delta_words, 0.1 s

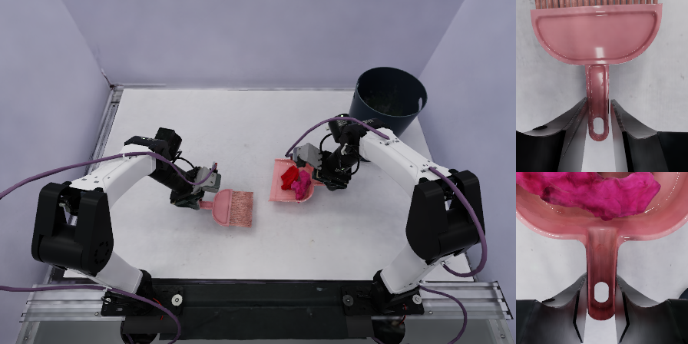R 210 764 413, -28 96 6, 17 -1 99, 24. L -168 773 359, 59 80 -10, -7 -7 -99, 23. Camera 845, 0 86 51, 100 0 0

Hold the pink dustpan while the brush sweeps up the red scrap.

R right 21 up 11 near 9 tipnear 1 ccw 1 tipleft 3 close 24 L right 24 down 10 near 17 tipaway 2 ccw 3 tipright 5 close 23
